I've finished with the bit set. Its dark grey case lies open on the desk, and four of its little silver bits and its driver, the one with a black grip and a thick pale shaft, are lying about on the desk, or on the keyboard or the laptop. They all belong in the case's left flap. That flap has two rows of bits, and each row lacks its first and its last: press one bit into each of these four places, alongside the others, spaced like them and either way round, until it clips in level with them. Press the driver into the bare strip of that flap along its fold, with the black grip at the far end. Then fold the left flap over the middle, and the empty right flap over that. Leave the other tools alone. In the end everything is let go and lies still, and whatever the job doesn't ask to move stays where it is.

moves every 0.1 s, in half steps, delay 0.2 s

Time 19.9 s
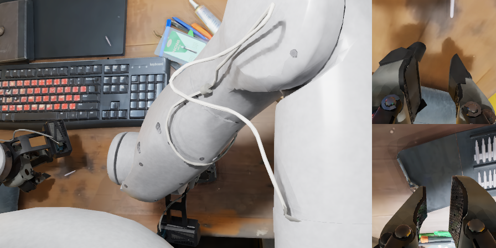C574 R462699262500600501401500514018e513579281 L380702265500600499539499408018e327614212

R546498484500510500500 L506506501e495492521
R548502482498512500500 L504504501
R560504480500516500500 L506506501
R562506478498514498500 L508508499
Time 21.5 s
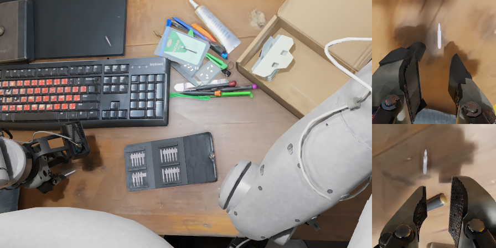C574 R498705249500600500414500550018e543582275 L387706265500600499539499408018e329617218

R511508493498508500500 L500504500e498494512
R509508495500508500500 L498504500e496490515
R511510495500510500500 L498504500
R509508495500508500500
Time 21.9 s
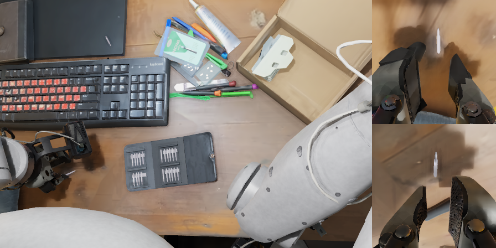C574 R500706248500600500417500555018e545584274 L387707265500600499539499408018e329618219

R506504499
hold
hold
hold
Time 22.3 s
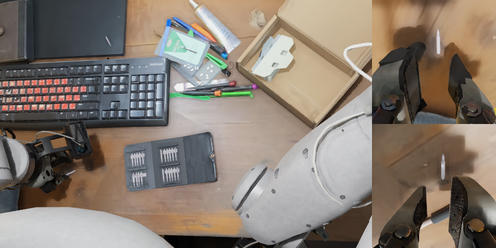C574 R501707248501600500419500558018e546585274 L387707265500600499539499408018e329617220

hold
L500506498
L502512498
L503510496
L503510496
L503512496
L501512496
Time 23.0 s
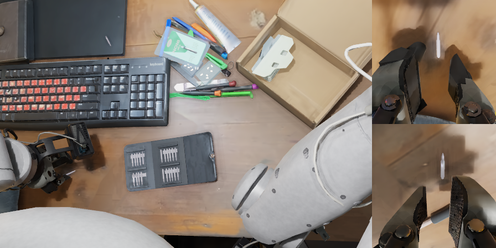C574 R501707248500600500419500558018e546585274 L387709265500600500539500408018e329618220

L501512496e499496510
L502514498e499496510
L498508500
L500506500
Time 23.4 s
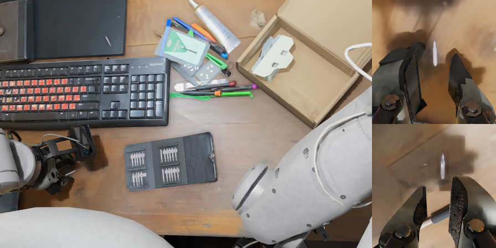C574 R501707248500600500419500558018e546585274 L388712264500600499539499408018e330619220

L502506500
L502506500
L500506500
L500504500
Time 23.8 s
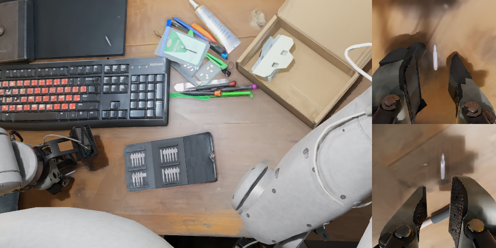C574 R501707248500600500419500558018e546585274 L388713264500600499539499408018e330619221

L500504500
L502504500
L502504500
Le497494510
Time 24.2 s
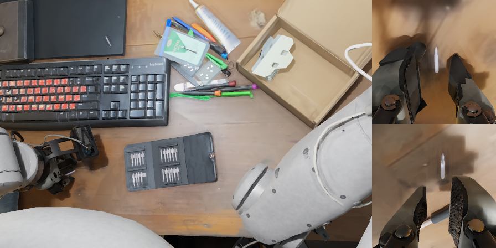C574 R501707248500600500419500558018e546585274 L388714264500600499539500408018e330619221

L502504500e497492510
L500500500
hold
hold
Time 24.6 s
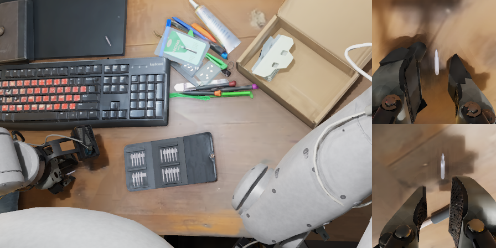C574 R501707248500600500419500558018e546585274 L388714264500600499539500408017e330619222

hold
L500502500
L500504500
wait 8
L500504500500500500483
L500504500500498500483
L501500496498498500493
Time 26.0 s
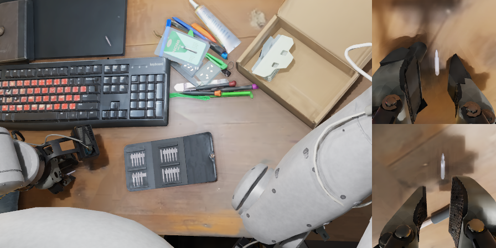C574 R501707248500600500419500558018e546585274 L388714265500600500539500408007e330619222

L501500496
L502498498
hold
hold
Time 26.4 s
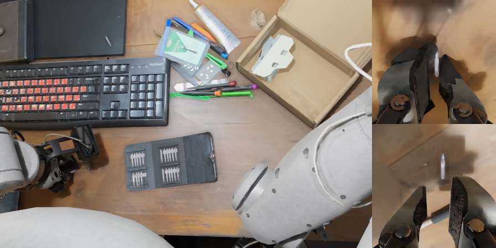C574 R501707248500600500419500558018e546585274 L388714264500600499540499408002e330619222

L502492500
L500486500
L514466502502516500499
L526450501502534500499
L542452501502540498499
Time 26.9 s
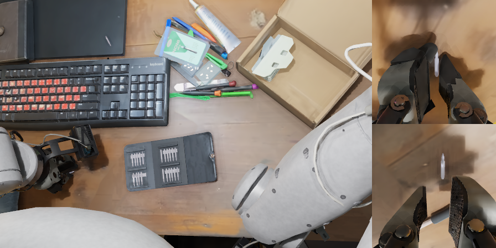C574 R501707248500600500419500558018e546585274 L388711264499600499536499407002e330618223

L547464502502538500499
L553474501502538500499
L553480501500538498499e519518536
L548488500500538498499e517512540
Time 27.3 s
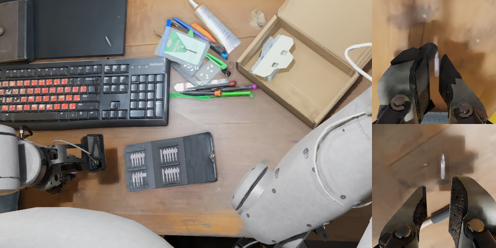C574 R501707248500600500419500558018e546585274 L397703264498600499508500400002e331620227

L543492503502540500499
L540494501502540500499
L540496501500538498499
L536500501500538498499e518502544
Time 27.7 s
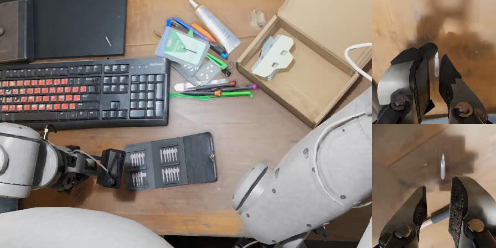C574 R501707248500600500419500558018e546585274 L406701264499600500479499402002e335623234

L532504502500538500499e514494551
L527504503502540502499
L527504503502540500499
L524506499500538500499
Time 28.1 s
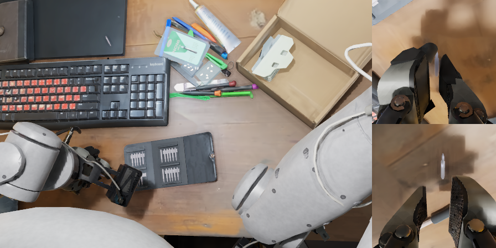C574 R501707248500600500419500558018e546585274 L413701263499600500452499412002e339625241

L522506501500536500499e516488544
L520508501500538500499e514482549
L515506506502540502499
L514508502500538500499
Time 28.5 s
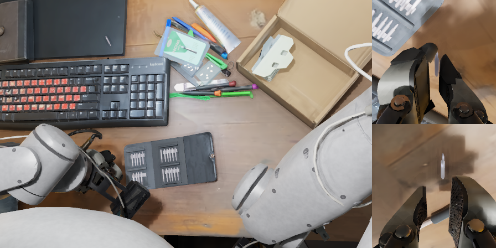C574 R501707248500600500419500558018e546585274 L418703263499600500430499429002e343623248

L514508502500538500499e522444580
L507508507502540502499
L505506509504540501499
L503508506502540502499e536444566
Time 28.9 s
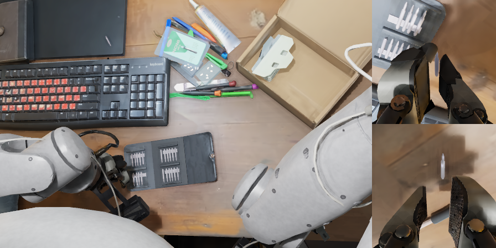C574 R501707248500600500419500558018e546585274 L422704262500600499413500451002e347616261

L505508505502540502499e542446561
L501508508502540504499
L503508506502540502499
L500504504502522502499
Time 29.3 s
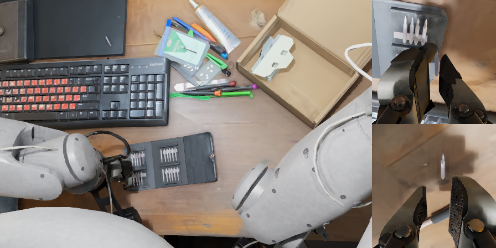C574 R501707248500600500419500558018e546585274 L424706262500600500402500482002e354606272

L497502504500506502499e514484514
Le507490507
L499500504
hold
